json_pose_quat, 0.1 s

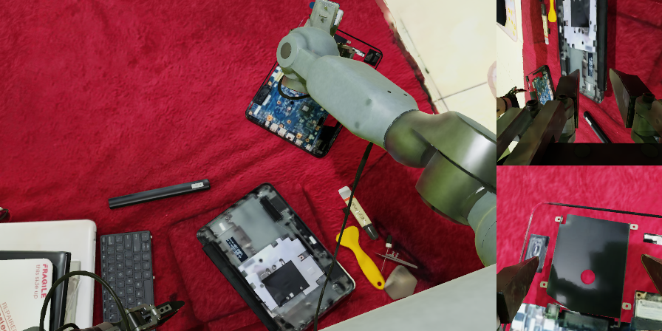R 655 -312 36, 43 -37 -83, -65 -76 0, 90. L 234 138 142, 14 -78 -62, -19 59 -78, 26. Camera 107 56 1186, 29 -11 -95, -34 -94 0
{"right": {"position": [0.655, -0.312, 0.036], "rotation": [0.104, 0.896, -0.331, 0.275], "gripper": 0.090}, "left": {"position": [0.234, 0.138, 0.142], "rotation": [0.020, -0.117, 0.891, -0.438], "gripper": 0.026}}

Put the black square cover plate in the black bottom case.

{"right": {"position": [0.655, -0.313, 0.036]}, "left": {"position": [0.239, 0.139, 0.155], "rotation": [0.027, -0.117, 0.883, -0.454], "gripper": 0.028}}
